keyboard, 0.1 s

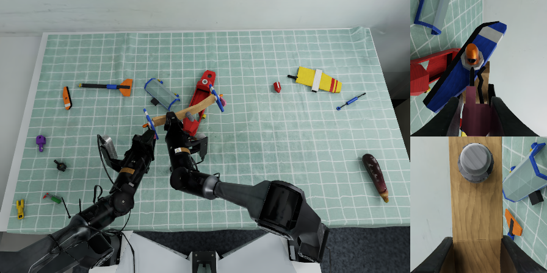R -100 765 349, -24 31 92, -2 95 -32, 30. L -153 735 280, 25 35 90, 2 -94 35, 20. Camera 928, 0 93 36, 100 0 0

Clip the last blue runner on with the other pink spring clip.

R> x13 L> x6
